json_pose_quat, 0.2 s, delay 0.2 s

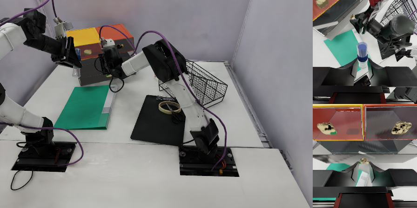R 445 146 128, 88 42 -23, 43 -90 -1, 35. L 267 222 239, 54 -54 -64, -40 -84 37, 29. Camera -437 -137 637, 76 3 -65, 4 -100 0
{"right": {"position": [0.445, 0.146, 0.128], "rotation": [0.139, -0.766, -0.172, -0.603], "gripper": 0.035}, "left": {"position": [0.267, 0.222, 0.239], "rotation": [0.255, 0.897, -0.129, 0.339], "gripper": 0.029}}

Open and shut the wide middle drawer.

{"right": {"position": [0.380, 0.112, 0.122], "rotation": [0.131, -0.773, -0.173, -0.596], "gripper": 0.000}, "left": {"gripper": 0.000}}
